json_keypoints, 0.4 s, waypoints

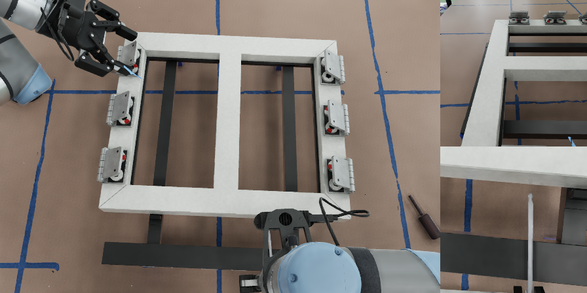R 161 -96 91, 0 1 -100, 3 -100 -1, 15. L 598 173 157, -4 -74 -67, -100 5 0, 75. Camera 154 9 798, 35 -2 -94, -1 -100 1
{"right": {"points": [160.8, -96.3, 211.1, 160.2, -78.0, 91.2, 161.4, -113.2, 91.0]}, "left": {"points": [602.4, 262.2, 237.4, 550.0, 175.9, 156.9, 645.2, 171.1, 156.6]}}

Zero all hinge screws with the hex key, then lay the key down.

{"right": {"points": [156.7, -105.4, 225.1, 155.7, -95.4, 105.1, 157.6, -115.6, 105.1]}, "left": {"points": [603.0, 261.6, 237.8, 550.5, 175.3, 157.3, 645.9, 170.5, 156.9]}}
